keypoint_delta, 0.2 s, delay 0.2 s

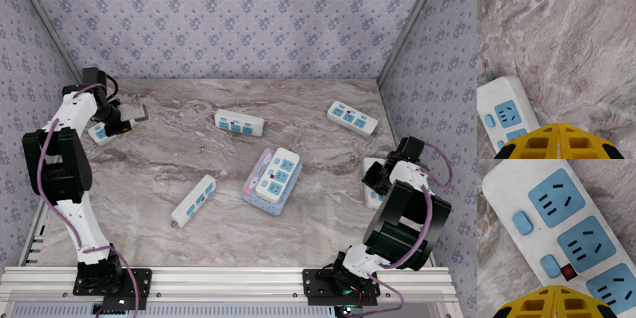R 411 879 446, 7 94 34, 78 17 -60, 0. L -351 831 628, 19 93 32, 32 25 -91, 0. Camera 932, 0 85 52, 100 0 0

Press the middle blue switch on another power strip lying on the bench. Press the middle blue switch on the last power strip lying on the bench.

R503486492505492518504493517 L454508527509495508511493508
